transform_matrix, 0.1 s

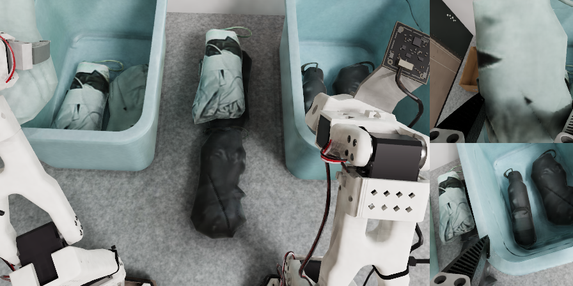R 189 -138 209, 62 -4 -78, -33 -92 -22, 84. L 247 228 256, 73 36 -58, 20 -92 -33, 64. Camera 1 -2 563, 40 -1 -92, 0 -100 1
right matrix: 0.710 -0.331 0.621 0.189 -0.393 -0.919 -0.041 -0.138 0.584 -0.215 -0.783 0.209; gripper: 0.084
left matrix: 0.657 0.201 0.727 0.247 -0.121 -0.923 0.364 0.228 0.744 -0.327 -0.582 0.256; gripper: 0.064

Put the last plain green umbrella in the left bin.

right matrix: 0.807 -0.269 0.527 0.166 -0.368 -0.925 0.092 -0.087 0.462 -0.268 -0.845 0.178
left matrix: 0.723 0.125 0.680 0.275 -0.127 -0.943 0.308 0.227 0.679 -0.309 -0.666 0.209; gripper: 0.040
